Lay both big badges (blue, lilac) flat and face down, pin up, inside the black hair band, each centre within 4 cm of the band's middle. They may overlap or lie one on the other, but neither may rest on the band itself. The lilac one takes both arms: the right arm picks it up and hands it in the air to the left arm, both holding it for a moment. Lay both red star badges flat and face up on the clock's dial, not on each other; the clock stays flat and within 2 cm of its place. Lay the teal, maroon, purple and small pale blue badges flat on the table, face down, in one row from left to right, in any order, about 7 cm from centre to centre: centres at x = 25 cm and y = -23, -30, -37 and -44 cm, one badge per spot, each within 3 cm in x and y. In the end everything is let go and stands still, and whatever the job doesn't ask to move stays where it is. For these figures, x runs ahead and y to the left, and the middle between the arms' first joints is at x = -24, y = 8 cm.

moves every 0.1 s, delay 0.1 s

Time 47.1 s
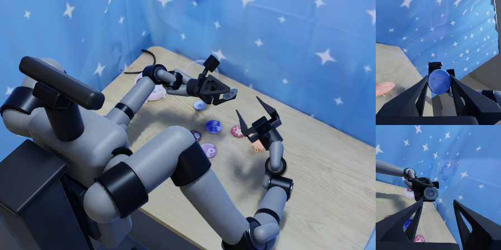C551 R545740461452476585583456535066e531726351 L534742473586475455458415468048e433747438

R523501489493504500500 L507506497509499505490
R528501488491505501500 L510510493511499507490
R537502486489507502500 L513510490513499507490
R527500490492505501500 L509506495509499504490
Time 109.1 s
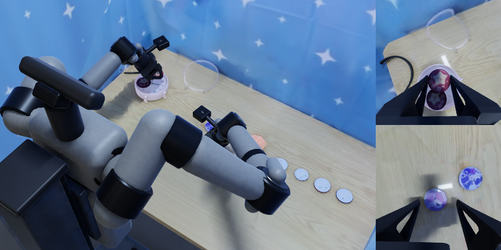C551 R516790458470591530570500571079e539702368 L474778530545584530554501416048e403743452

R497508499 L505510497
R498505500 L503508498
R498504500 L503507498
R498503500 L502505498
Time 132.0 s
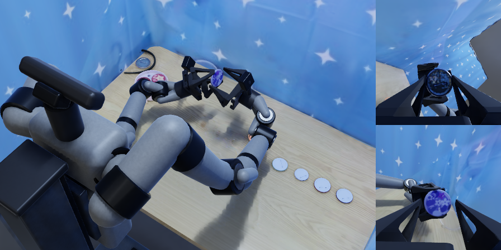C551 R522747495420484558560475576074e522728392 L524746496587451498452415480057e443748427

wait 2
R504499496 L495501505
R509497492 L491503509
R516496485 L491504509501499504490
R521494480 L490504510503497508490
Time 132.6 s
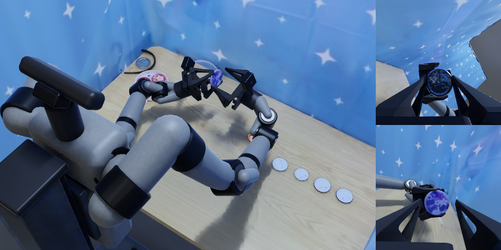C551 R525745493420484558560475576074e524728390 L522747497588452498452414480057e442748427

R523494477 L490504512506495513490e492504500
R523497477 L488507514507494517490e492505499
R513501485 L484512517506493519490
R503503493 L483511520506493519490
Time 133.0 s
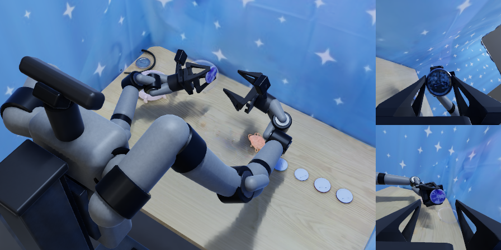C551 R534742486420485558560475576074e527727386 L519747502595470501472409469057e440749428

R498503498 L479512524507492519490
R498503499e502496499 L476513527507491519490
R498504499e502496500 L476510529507491519490
R499504499 L477509529507492519490
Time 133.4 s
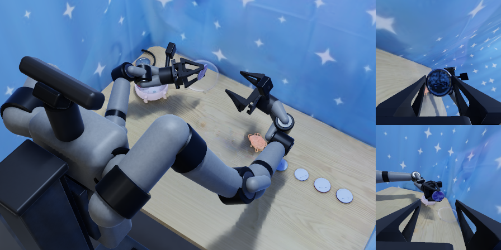C551 R532742486420484557560476577074e528726385 L511753511599495511499408460057e439749429

R502500499 L476509529506492519490
L475509528506491519490
L474508528506490518490
L474508528506490518490e491499510
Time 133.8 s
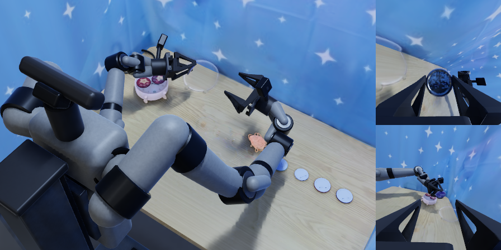C551 R533742486420484558560476576074e528726385 L503757521596518522527415455057e437749432

L473509528505490519490e491499511
L473508527506491519490
L474506528506491518490
L473507528506490518490
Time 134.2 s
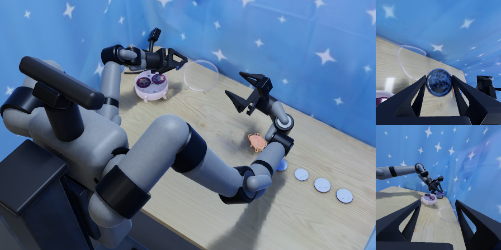C551 R533742486420484558560475576074e528726385 L494762530585540535553428455057e436748436

L474506527505490518490
L474507526504490519490
L474507526504490519490
L473508526504490518490
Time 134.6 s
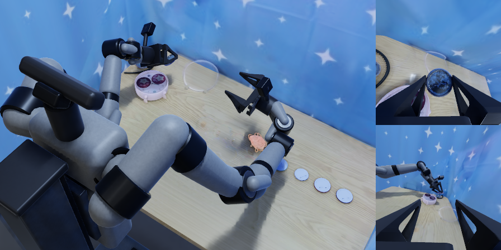C551 R533742486420484558560475576074e528725385 L483766540566557549575447461057e436746439

Re503495500 L474508525504490518490
Re503495500 L475508525503491519490
L475507525503491519490
L475506525503491519490
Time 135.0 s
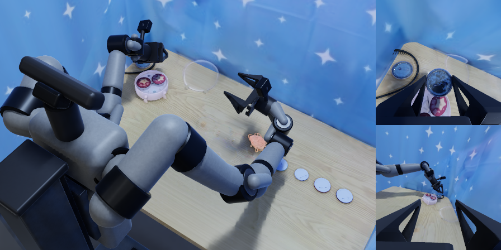C551 R532743486419484557559476577074e528725385 L474772549543570558590469470057e437743443

L474508524503490519490
L475509522502491517490
L482505515501494511490
L484504513501494510490
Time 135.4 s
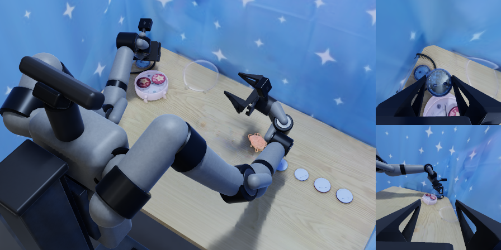C551 R532742486420484557559476577074e528725385 L467777555521576562597490479057e439739447

L484505513502494512490
L485506512501494511490
L489502508501496507490e511488504
L491500507501496505490e512489503
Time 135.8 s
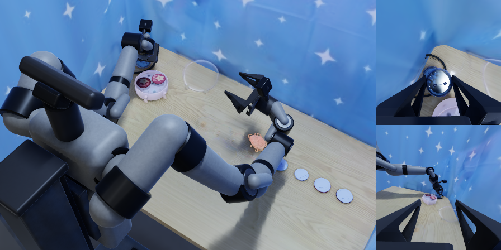C551 R533742486420484557560475576074e528724385 L460781559505577564599506486057e440735450

L498502505500498503490
L499502505500498503490
L494501505501497503490
L493501505501497503490
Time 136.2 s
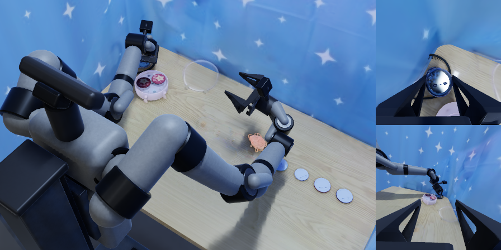C551 R533742486420484557560475576074e528724385 L460783560500577564599509488057e443733451

L496502504e509491501
L496501503e510491500
L501500502
L503499502
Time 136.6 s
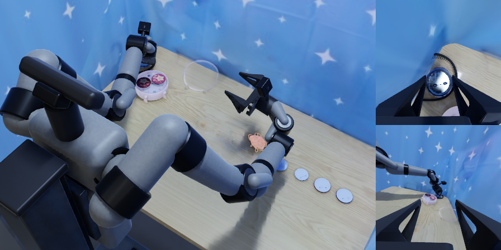C551 R533742486420484558560475576074e528724385 L459784560498577564599511490057e445731451

L499498503
L497497503
L497496503
L497497503
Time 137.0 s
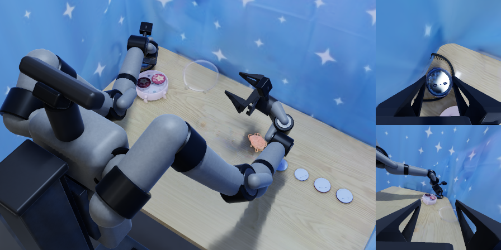C551 R533742486420484558560475576074e528724385 L459784560498577564599511490057e445731451

L497497502
L498497502
L498499501
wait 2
L497505502
L495510504
L495513504
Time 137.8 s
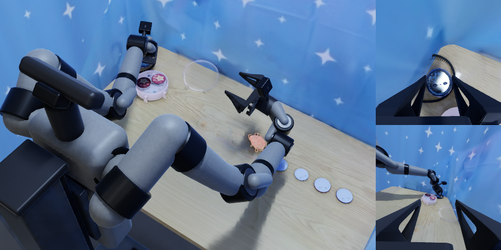C551 R533742486420484558560475576074e528724385 L459785561498576564599511490057e445730452

L494513503
L496508502
L498505502e503495502
L499504501e505494501
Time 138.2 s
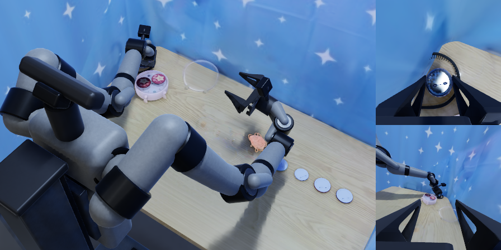C551 R533742486420484558560475576074e528724385 L456789562498576564599511490057e444729453

L502504500
L505502499
L502502498
L501503498499500500514
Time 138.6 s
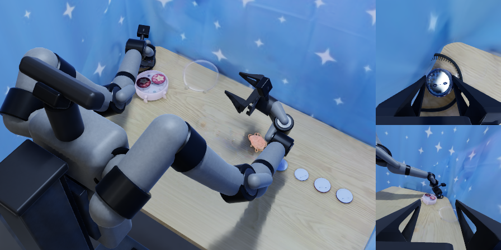C551 R533742486420484558560475576075e528724385 L457790563498576565599511490057e444728454

L501503498499501500509
L501502498500500500508
L500502498
L501502498
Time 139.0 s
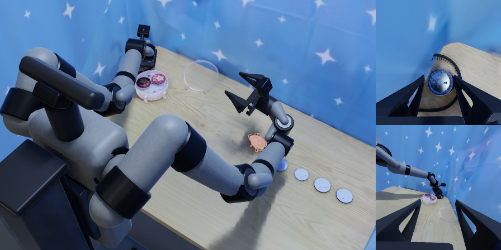C551 R533742486420484558560475576075e528724385 L457790563498576565599511490065e445728453

L501502499
L501495498
L502487498
L504469495499501504500
L507453494499502507500
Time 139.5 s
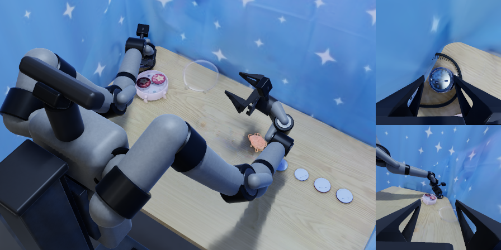C551 R533742486420484558560475576075e528724385 L456785561495577563599514490065e447729451

L514450483500501507500
L519457474500501507500
L514483478499501504500
L504503490
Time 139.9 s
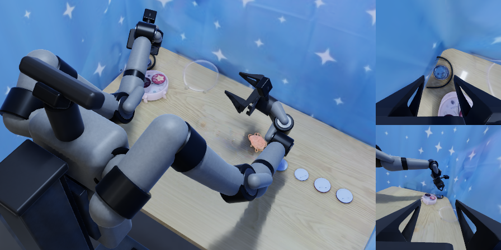C551 R533742486420484558560475576075e528724385 L463767554490576564597523488065e451730447

L495506498
L496502500
L497499502
L497499502
